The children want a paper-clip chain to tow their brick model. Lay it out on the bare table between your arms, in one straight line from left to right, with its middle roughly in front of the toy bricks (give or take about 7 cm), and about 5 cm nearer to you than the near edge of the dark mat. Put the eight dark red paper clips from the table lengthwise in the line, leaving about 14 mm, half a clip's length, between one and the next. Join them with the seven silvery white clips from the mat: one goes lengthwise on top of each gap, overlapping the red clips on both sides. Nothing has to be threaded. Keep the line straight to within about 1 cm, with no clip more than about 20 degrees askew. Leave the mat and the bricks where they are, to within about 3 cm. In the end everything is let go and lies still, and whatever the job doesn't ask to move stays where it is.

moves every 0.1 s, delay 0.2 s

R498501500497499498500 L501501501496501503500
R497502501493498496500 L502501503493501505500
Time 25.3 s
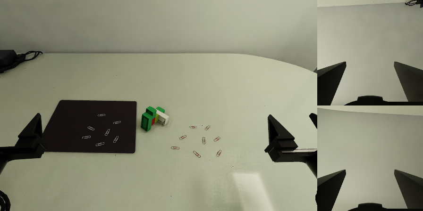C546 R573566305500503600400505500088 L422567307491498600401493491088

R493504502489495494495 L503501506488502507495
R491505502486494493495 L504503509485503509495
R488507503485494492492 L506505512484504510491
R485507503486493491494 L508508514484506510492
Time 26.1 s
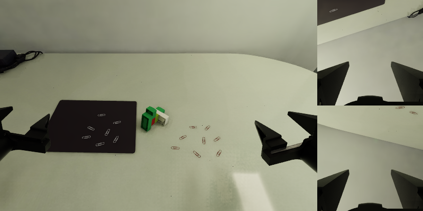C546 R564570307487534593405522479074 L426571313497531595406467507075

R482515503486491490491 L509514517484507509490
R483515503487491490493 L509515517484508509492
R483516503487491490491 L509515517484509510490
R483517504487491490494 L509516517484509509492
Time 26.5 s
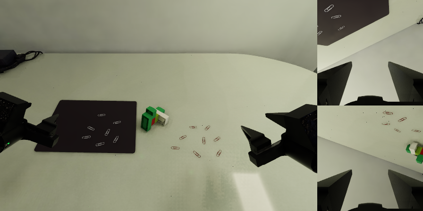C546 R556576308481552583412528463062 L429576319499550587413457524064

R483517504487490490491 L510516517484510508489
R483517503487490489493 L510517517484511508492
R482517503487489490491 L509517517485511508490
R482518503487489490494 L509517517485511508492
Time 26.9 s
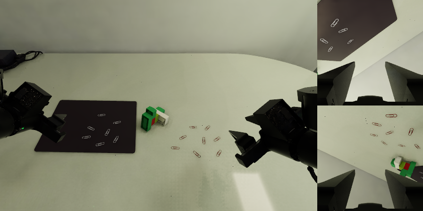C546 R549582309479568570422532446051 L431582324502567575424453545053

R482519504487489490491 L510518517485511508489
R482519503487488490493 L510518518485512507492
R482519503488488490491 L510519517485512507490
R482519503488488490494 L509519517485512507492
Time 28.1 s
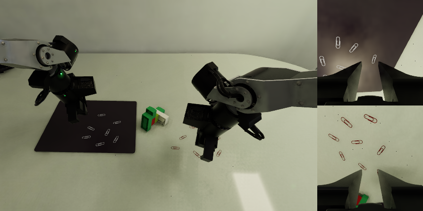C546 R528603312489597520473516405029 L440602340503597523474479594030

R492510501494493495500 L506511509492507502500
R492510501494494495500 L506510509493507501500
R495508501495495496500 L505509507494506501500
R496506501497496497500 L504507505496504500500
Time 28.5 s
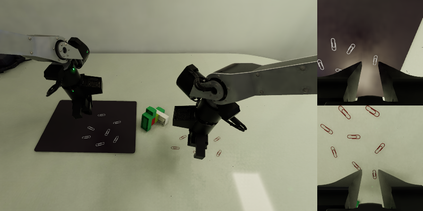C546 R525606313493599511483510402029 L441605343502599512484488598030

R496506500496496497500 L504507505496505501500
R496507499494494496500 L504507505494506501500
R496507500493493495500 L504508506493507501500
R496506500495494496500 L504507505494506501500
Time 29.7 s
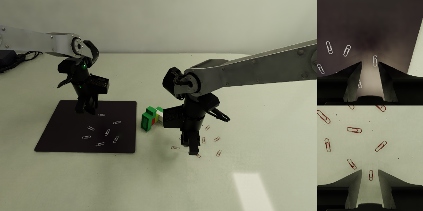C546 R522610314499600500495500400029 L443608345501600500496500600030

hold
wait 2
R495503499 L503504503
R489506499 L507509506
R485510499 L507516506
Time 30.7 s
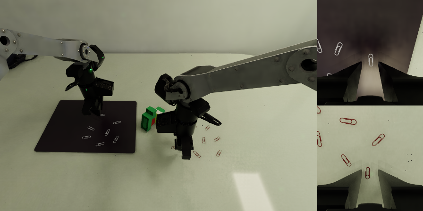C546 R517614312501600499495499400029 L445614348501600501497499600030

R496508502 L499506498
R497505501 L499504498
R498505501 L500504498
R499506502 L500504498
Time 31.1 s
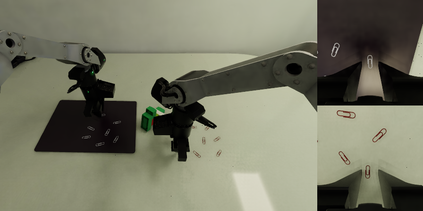C546 R516616312500600499495499400029 L445616348501600501497499600030

R499506501 L499504498
R500506500 L499504498
R500504500 L499502498
R500503501 L499502498
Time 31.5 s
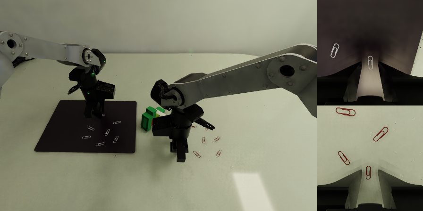C546 R515618313500600499495499400029 L446617348501600501497499600030

R500504501 L499501499
R500504501 L499501499
R500504501
R500504501
R500504501
R500504500
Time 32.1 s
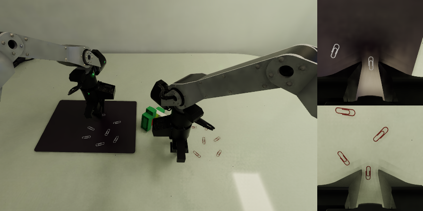C546 R515618313500600500495500400029 L445617348501600501497499600030

R500504500
R500504501
R500504500
R500504500
R500504501
R500504500
R500504500
R500504501
R500504500
R500504500
R500504501
R500504501
R500504500
R500504500
R500504501 L500501500
R500504501
R500504500 L500502500
R500504500
R500504501
R500504501
R500504500 L500502500
R500504500
R500504500
R500504501
R500504500
R500504500
R500504501
R500504500
R500504500
R500504501
R500504501
R500504500
R500504500
R500504501
R500504501
R500504500
R500503500500501500478
R500502501500501500478
R500502501500501500489
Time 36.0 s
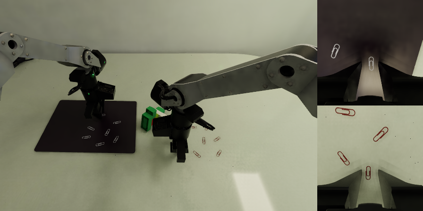C546 R515618313500600499495499400018 L445617348501600501497499600030

R501502501
R501497501
R501492501 L500502500
R499485500 L500502500499500501476
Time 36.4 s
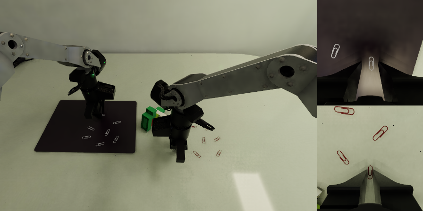C546 R515618313499600500495499400008 L445617348501600501497499600030

R496479500 L500502500499500501476
R488475499 L500502502500500500487
R480474498 L500502500
R472478495 L500497500
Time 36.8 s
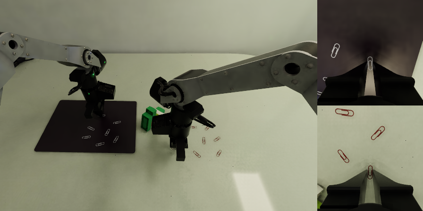C546 R514613312500600498494498400008 L446617348501600500496500600009

R467483494 L500493500
R464489492501498500500 L497486499
R463493492 L495480496500501500500
R476495496 L496482498
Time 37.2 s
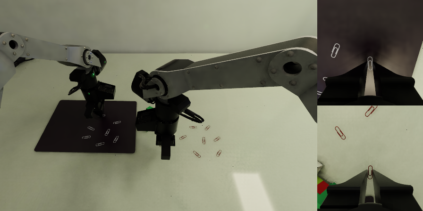C546 R502608309500600499495499400008 L445617347501600499496502600009

R476495496 L488478495
R472495494 L480476488501502500500
R477496495 L483480490
R478496495 L480484488
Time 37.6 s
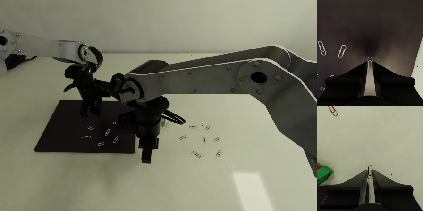C546 R491607307500600499495499400008 L442612345501600499499501600009

R477496496 L474486482
R475496495 L472486481501501500500
R475496493 L471487482
R475495495 L469489480
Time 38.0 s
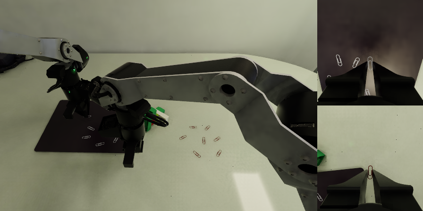C546 R482607304500600499495499400008 L433609339501600498500502600009

R474496495 L469491478501500500500
R473497495 L468492478
R473498494 L468494478502501500500
R474499495501499501500 L469495479
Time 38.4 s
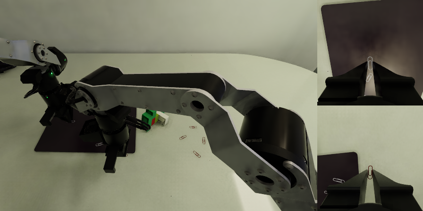C546 R473607302500600499495499400008 L422608332501600498501502600009

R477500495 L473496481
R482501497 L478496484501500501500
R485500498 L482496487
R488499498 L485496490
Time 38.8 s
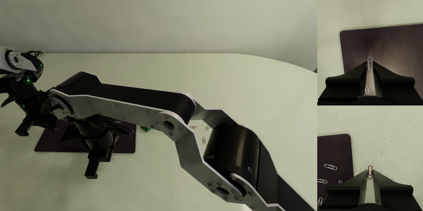C546 R464609300500600499496499400008 L412609325501600499502501600009

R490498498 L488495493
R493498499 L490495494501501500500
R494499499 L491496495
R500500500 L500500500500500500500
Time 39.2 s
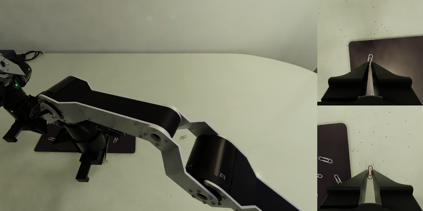C546 R460610299499600499497499400008 L407609321501600499503501600004

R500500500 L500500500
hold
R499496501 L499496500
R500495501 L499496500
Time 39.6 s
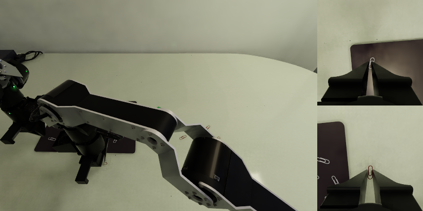C546 R460612298500600499496499400008 L407610321501600498502502600004

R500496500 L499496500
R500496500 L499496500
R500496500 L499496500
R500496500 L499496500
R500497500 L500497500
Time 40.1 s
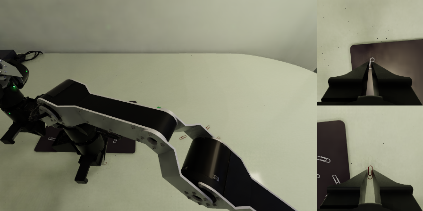C546 R460612299500600499496499400008 L406610321501600498503502600004

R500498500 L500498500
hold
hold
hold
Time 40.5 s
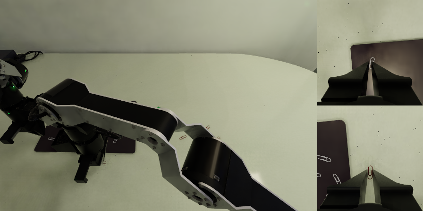C546 R459611299499600500496500400008 L406610321501600499503501600004

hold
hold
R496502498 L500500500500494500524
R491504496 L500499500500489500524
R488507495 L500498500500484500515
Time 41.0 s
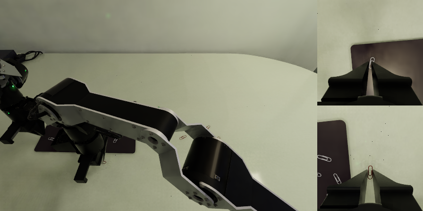C546 R459611299499600500496500400008 L406610321501600499500501600013

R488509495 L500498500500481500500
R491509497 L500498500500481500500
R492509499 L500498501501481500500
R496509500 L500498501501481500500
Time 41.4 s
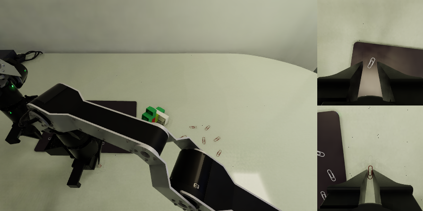C546 R455614297500600500496500400008 L407609320501600498475502597026

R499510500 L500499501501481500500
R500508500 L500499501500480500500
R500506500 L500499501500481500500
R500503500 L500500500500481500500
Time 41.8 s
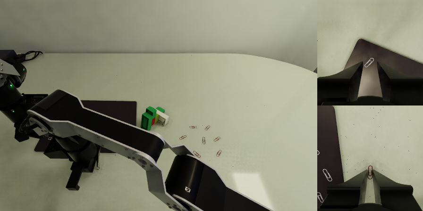C546 R454616297500600500496500400008 L406609321501600499449501586026

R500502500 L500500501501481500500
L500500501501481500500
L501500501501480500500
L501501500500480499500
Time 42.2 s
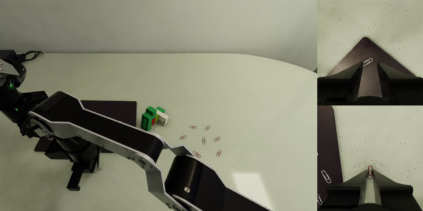C546 R454617296500600500496499400008 L406608321501600500427501569026

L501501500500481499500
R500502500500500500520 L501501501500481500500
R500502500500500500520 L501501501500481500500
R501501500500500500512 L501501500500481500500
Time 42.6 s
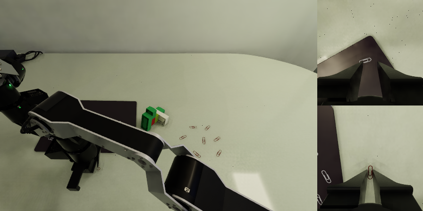C546 R454617297500600500496500400015 L406608321501600500411501545026

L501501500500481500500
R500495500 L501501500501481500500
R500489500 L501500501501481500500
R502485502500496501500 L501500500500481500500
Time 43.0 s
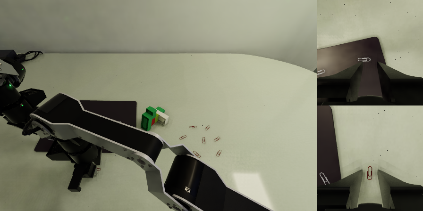C546 R455618296500600499496499400027 L406608321501600501402500518026

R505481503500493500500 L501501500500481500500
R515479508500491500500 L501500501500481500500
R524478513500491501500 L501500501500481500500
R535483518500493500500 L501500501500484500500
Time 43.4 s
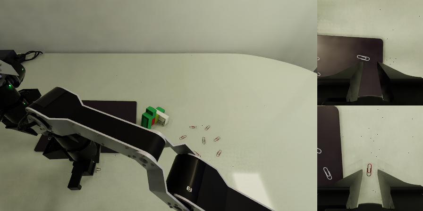C546 R456612296500600499506499400027 L406608321500600501401500490026

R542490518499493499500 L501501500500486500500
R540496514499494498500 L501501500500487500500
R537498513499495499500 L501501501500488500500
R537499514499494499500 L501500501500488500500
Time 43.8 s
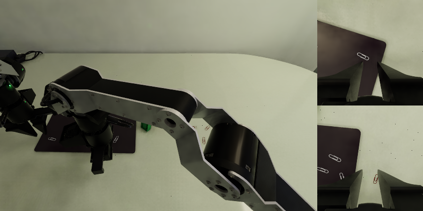C546 R469606303499600500517500401027 L406608321500600501405500468026

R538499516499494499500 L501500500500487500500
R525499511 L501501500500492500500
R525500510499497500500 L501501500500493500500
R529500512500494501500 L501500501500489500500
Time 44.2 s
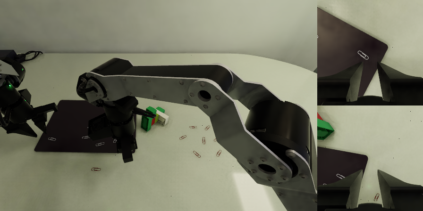C546 R481606309501600499524499403027 L406608321500600501411500454026

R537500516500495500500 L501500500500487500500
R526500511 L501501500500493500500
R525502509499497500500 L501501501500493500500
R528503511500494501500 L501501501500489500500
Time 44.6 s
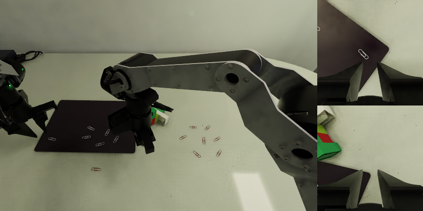C546 R492606314500600500530499405027 L406608321500600501418500443026

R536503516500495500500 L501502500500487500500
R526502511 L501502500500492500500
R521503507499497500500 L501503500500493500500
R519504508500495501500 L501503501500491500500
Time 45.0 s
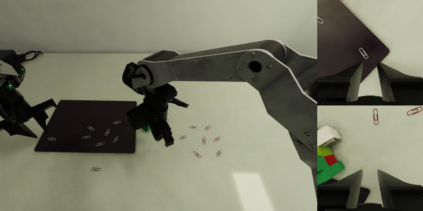C546 R502607318501600500537499407027 L406608321500600501427500432026

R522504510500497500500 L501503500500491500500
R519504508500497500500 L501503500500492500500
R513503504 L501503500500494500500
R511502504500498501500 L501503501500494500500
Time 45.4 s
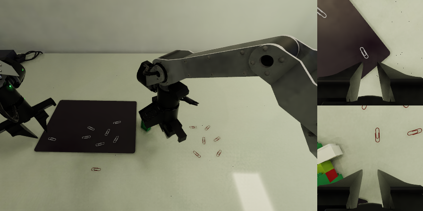C546 R508609321501600500544499410027 L406609321500600501436501423026

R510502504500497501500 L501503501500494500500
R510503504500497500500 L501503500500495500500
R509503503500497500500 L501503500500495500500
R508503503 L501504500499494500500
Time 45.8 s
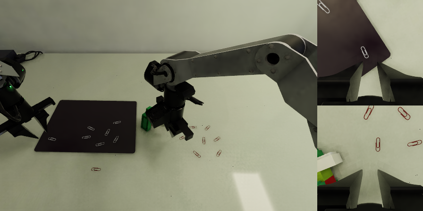C546 R512610322501600500548500412027 L406609321499600501442501419026

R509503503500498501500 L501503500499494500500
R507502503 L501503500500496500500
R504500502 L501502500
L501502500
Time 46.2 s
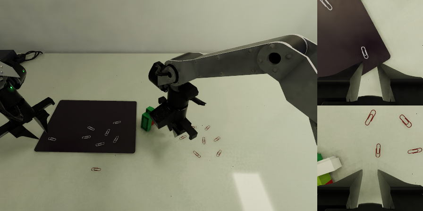C546 R514611323500600500551500414027 L406610321499600501448501415026

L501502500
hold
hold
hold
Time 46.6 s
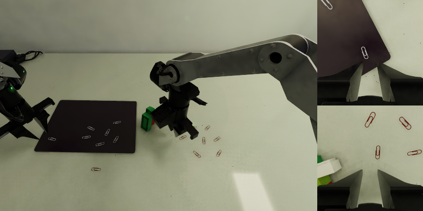C546 R514611323500600500551500414027 L406610321499600501448501414026

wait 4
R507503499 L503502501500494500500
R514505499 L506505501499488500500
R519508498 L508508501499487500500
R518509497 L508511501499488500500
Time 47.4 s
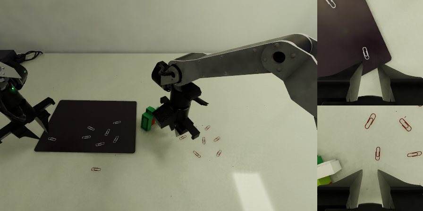C546 R517612324500600500551501414027 L407610322499600501457501410026

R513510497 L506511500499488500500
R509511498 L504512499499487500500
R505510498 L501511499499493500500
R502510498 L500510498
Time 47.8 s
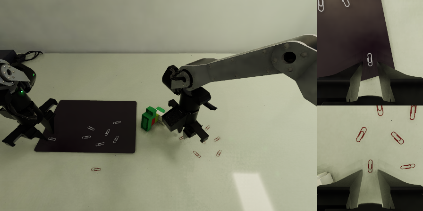C546 R522615323500600500551501414027 L410614322499600501475501403026

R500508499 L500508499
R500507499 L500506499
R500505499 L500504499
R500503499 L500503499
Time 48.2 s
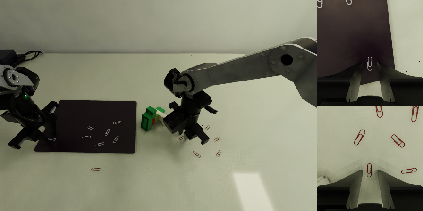C546 R523618323499600501551501414027 L410617322499600501476500403026

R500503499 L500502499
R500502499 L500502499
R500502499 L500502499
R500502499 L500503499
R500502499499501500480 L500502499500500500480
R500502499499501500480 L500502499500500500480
